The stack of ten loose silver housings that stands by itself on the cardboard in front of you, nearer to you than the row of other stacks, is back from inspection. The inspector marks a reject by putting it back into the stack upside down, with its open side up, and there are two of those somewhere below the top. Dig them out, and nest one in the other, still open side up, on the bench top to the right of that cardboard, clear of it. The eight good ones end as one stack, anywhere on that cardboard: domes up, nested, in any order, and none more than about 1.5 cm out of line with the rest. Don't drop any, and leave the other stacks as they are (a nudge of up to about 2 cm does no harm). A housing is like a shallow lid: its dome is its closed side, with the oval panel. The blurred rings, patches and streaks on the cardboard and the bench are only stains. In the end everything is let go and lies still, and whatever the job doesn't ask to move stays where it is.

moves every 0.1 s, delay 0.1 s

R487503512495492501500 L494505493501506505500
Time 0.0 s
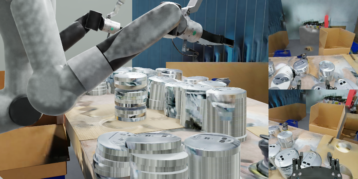C512 R574515497572526564566499425070e460537437 L518515621592528527528501404069e395538585

R474507523489484502500 L487510486502513510500
R468508528486481503500 L483512485504516512500
R467508530485480503500 L482513485505516513500
R466506531486479502500 L481514484505517514500
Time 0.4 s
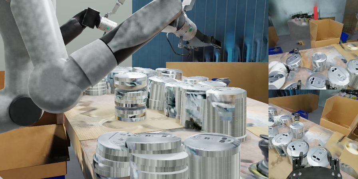C512 R561519509552541575584491446070e465530429 L512520614590543508505507400069e389532597

R466506530486478502500 L482512484505517513500
R467507529485479503500 L482513486505517513500
R468506529485479502500 L482514485504517514500e488459542
R468506529485479502500 L481514486504516514500e492456540
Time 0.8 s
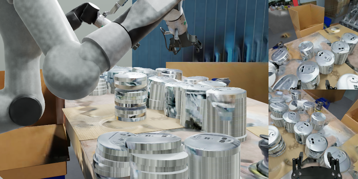C512 R546523522525559577597487478070e477520425 L505526605579560487477509403069e383520613

R469506529485480502500 L481513487505516514500
R469504530486479502500 L482513486505517513500
R469504530486479502500e536464518 L483511486505517513500
R469503531487479501500e534462524 L483512487505517513500
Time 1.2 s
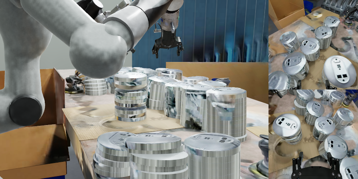C512 R531528534499575566599491511070e490508431 L497532598560575473452507413069e384505625

R470503529486479501500 L484511486505517513500
R471502530487480502500 L485511487504515512500
R471502530488481502500 L486509487503515511500
R485500518493489500500 L492505494502509506500e510483506
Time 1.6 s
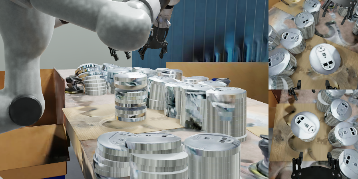C512 R519530544481585550593499537070e500497440 L490537592540585465433501425069e388496629

R499497506498497498500 L500499499e503490503
L501499503
hold
hold
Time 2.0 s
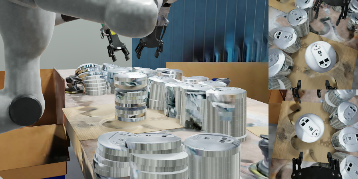C512 R517530547479587545590500543070e503492446 L489538591535586464430500429069e391493630

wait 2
R494515503500498500500 L501507496501507500500
R488531506500496500500 L501514491501515500500
R482540506499495501500 L501517488500519500500
R481539506499494501500e498505501 L501516489500519500500
R488523504500496501500e501498500 L501509493500510501500e510492501
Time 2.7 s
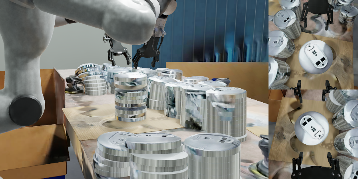C512 R512541549476587544588499548070e502496446 L489543588527587459416501446069e394492630

R499507499 L501502497e504491502
R502500499 L501499502
R501500500
hold
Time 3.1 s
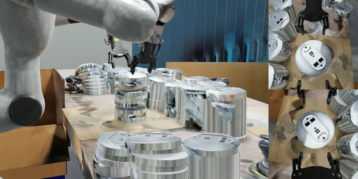C512 R511545549475587544587500550070e502495446 L490544586525587457413500451069e397491630

hold
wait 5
R498514502 L501513498
R497527504 L502527496
R495536504 L500536493
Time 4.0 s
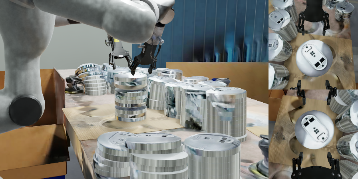C512 R511548550476586544587499550070e502496447 L490547586525587458413501450069e397492630

R495536504e498507504 L500536493499500501500
R494523505e500501504 L501522491e504503498
R495509506 L502510490e506498500
R497500506 L503500495
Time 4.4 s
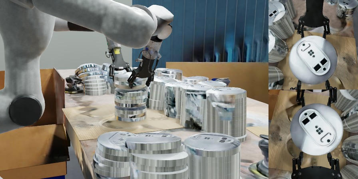C512 R509559552475587543587500550070e501499448 L491559583525587457413500450069e398495629

R499500502 L501500498
hold
hold
R500500501500501500478 L500500498500500500479
